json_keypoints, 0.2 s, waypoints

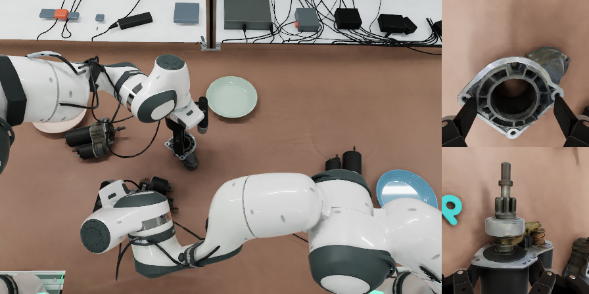R 281 196 41, 49 -8 -87, 82 -30 49, 69. L 475 101 54, -12 1 -99, -99 -3 12, 88. Camera -2 -4 951, 46 -3 -89, -1 -100 3
{"right": {"points": [222.3, 205.1, 145.0, 245.2, 208.8, 19.2, 317.7, 182.6, 62.8]}, "left": {"points": [489.1, 99.8, 173.1, 421.3, 99.2, 60.3, 528.2, 102.4, 47.5]}}

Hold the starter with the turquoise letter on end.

{"right": {"points": [226.5, 214.1, 134.7, 250.0, 217.9, 8.9, 322.7, 191.6, 53.3]}, "left": {"points": [489.2, 95.5, 166.3, 423.3, 94.5, 52.5, 530.4, 97.4, 41.4]}}
